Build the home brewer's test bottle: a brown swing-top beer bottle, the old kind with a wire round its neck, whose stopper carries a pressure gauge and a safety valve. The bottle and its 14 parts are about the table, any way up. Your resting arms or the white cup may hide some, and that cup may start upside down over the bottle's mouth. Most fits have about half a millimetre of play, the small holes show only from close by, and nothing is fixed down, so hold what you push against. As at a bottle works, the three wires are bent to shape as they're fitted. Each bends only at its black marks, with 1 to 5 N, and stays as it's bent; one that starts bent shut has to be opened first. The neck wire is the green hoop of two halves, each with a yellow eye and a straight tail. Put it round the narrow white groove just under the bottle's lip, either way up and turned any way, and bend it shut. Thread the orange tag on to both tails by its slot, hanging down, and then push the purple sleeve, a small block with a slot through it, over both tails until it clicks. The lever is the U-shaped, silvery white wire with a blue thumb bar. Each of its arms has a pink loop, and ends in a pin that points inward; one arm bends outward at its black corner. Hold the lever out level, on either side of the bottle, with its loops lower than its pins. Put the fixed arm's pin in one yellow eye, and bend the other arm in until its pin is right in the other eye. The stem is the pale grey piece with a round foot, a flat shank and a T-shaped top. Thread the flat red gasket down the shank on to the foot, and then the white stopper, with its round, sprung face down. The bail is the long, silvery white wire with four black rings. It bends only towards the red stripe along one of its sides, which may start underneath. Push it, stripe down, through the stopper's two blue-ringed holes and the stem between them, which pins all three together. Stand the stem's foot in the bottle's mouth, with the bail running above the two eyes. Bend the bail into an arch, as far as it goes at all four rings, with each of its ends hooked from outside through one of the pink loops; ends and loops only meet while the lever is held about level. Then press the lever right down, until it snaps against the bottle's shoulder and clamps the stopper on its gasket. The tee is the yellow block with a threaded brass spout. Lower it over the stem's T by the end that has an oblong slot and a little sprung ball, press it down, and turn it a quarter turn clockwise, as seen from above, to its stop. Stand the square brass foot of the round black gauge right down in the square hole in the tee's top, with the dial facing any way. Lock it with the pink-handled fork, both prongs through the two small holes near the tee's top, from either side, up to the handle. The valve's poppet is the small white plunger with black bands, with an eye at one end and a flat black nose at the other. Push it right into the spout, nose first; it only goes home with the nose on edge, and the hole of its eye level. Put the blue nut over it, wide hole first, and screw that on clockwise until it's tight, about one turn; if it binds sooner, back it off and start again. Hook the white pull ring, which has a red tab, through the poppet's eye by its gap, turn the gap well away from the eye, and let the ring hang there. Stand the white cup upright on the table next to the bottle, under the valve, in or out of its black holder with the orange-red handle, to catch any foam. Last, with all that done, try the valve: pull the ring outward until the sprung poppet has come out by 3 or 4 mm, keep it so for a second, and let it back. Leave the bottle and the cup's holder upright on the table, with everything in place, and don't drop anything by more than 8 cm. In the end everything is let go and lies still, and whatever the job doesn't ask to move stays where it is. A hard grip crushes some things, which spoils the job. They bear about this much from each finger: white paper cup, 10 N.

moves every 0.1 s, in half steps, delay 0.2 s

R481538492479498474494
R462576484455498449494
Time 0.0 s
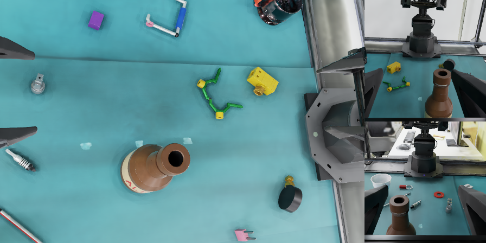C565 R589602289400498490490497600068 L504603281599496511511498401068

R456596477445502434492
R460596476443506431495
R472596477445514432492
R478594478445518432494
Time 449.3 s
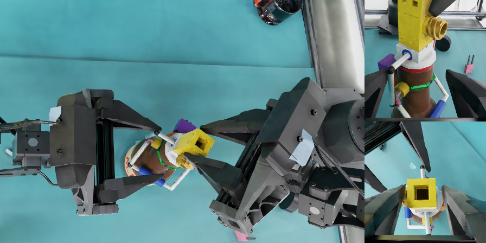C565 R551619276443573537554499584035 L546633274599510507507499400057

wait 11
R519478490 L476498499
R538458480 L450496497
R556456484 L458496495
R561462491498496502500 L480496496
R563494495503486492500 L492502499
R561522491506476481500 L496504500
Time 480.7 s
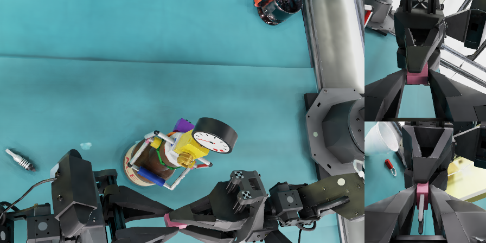C565 R549635251401504488491413548009 L552635252599498511509450414020

L500500498500500500481
L500500498500500500481
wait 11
R500500500500498500514
R502500502500500500512
R500500502500500500509
L496502502
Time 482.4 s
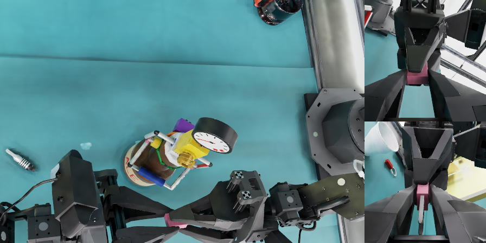C565 R549635252401504489491413548019 L553634252599498511509450414019

R502500496 L496502502
L498504502
R510500497
R520500500 L496502502
R528500501
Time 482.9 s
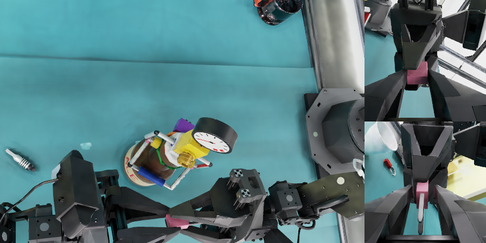C565 R549635252401504489491413548020 L553634251599498511508450414019

R534500498 L498504502
R529500495
R525500497
R523502496
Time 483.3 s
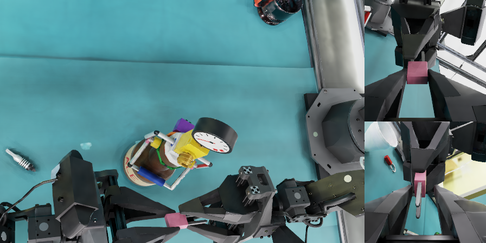C565 R553635253401504489492413549020 L553634251599498511509450414019

R523502496
R523502496
R523500496
R523502496
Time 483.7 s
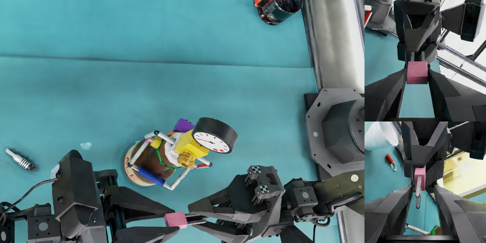C565 R556635253401503489492413549020 L553635252599498511509451414019

R517504496
R511502495
R507504495
R506504497
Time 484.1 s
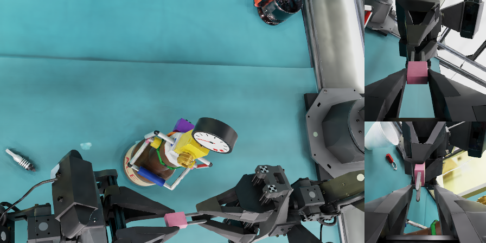C565 R558634253401503489492413549020 L553635252599498511509451414019

R505504494
R504504496
R504504496
R504504496
R502502496
hold
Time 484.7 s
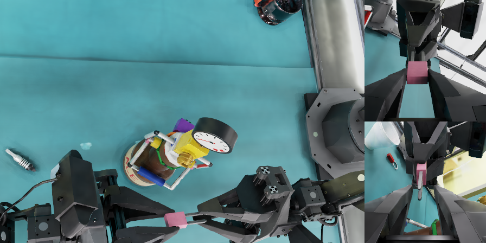C565 R559635253401503489491413549020 L553635252599498511509450414019

hold
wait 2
R527500507 L457500507
R557498512 L414498517
R582494523 L413478521499504492490
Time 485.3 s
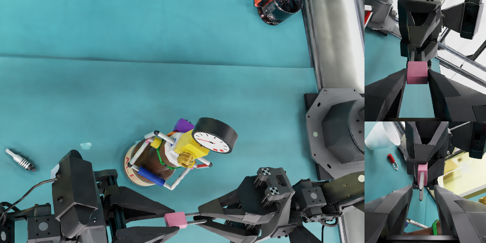C565 R560635253401504489491413548020 L552635252599499511509451414019

R595494532 L433462523502508486490
R571482534491496507500 L458442532504512478490
R543472527485494512500 L473428541507516473490
R512452519472488521500 L484412553514522467490
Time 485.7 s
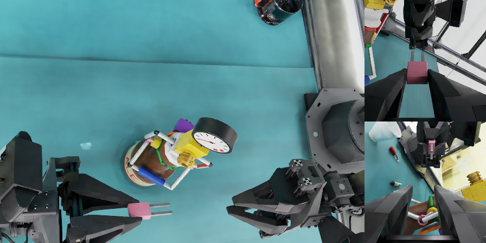C565 R573634256401503488492413549020 L539632255600494508504450413019

R490438515463482526500 L488404555520528464490
R470424513455470529506 L482414554528532469490
R459416508448458531506 L475428550533534475490
R455426509451446523506 L461456548542536486490
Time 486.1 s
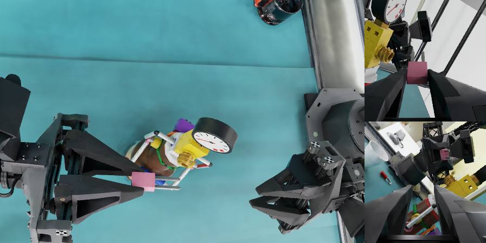C565 R576624258403486479496424565021 L536616264596475492482458411019

R457440509458438516500 L451476547549536495490
R468468521468436503505 L448502549551530508490
R479488530475434491500 L450522549549526515490
R493516548479430472505 L467534545540520520490
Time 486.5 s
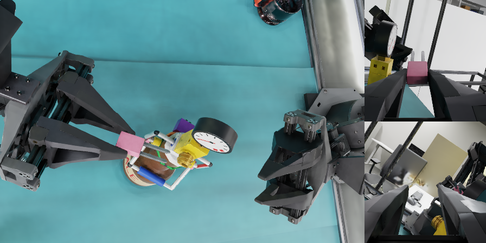C565 R570611260417465456479447582028 L528610272590474465460482410019

R505536565482426458500 L481534544532514522490
R514554580490434447500 L516522534521508514490
R521564583495440439500 L543514527511504507490
R512562574500456444505 L582508523
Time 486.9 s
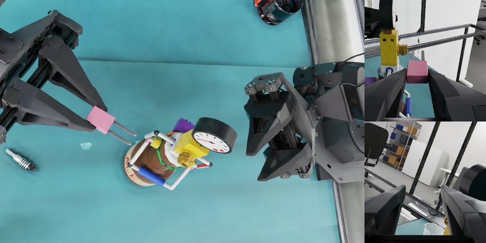C565 R570613269437469429436468570034 L522615279587495451451497413019

R503554567501468452505 L609502518
R477538542501480468500 L583496511
R453524523502490480500 L544494507
R417514507501498492500 L517496510
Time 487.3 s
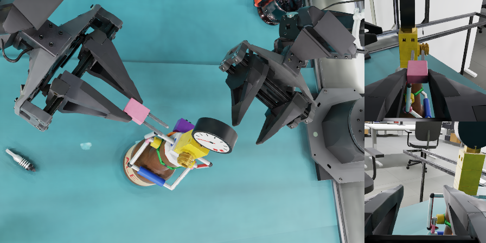C565 R572623280451487414414495550038 L534617282586500449449499414019

R392506494 L511496509
R420502493 L509494509
R460500498 L509492509
R483500506 L507496507
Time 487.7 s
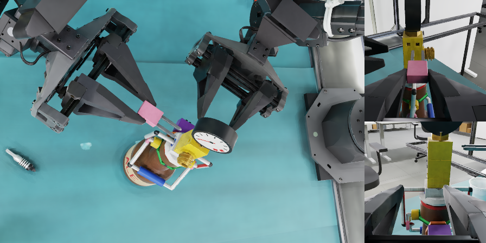C565 R560625281453490412412500547038 L537617282586499449449499414019

R489500509 L504498504
R489502509
R489502509
R491500507
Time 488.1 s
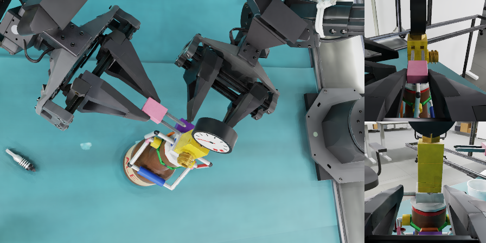C565 R558625280453490412412499547038 L538617283586499449449499414019

R495498506
R498498504
hold
hold
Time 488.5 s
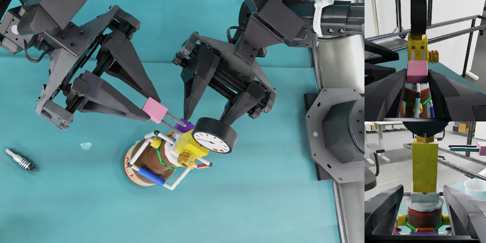C565 R557625281453490413412500548038 L538617283586498450450499414019

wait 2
R495500491
R490500483
R487498474
R488496466500500498500
R491498471
R493498475
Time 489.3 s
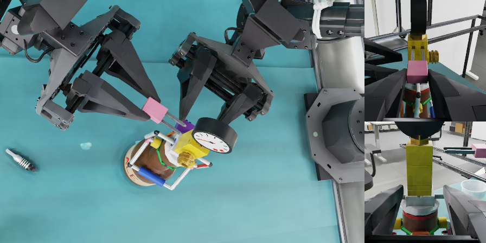C565 R554625280451490413413500549038 L538617283586498450450499414019

R494496477
R492494477
R496494477
R496494479
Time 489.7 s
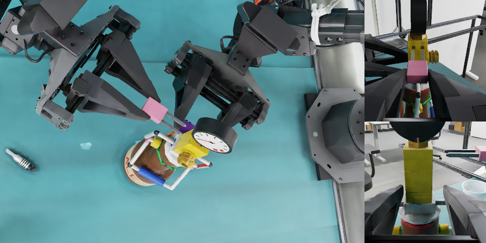C565 R553625277450490414413501550038 L538617283586498450450499414019

R494496479
R494496477
R498496482
R500498486
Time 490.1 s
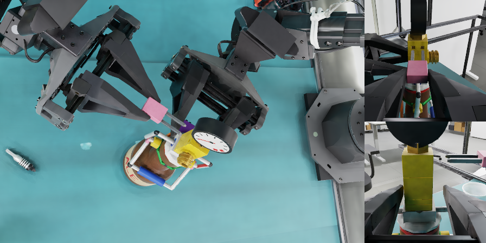C565 R551624274450490414413501550038 L538617283586498450450499414019

R501498490
R501500492
R501500490
R501498490
R501500492
hold
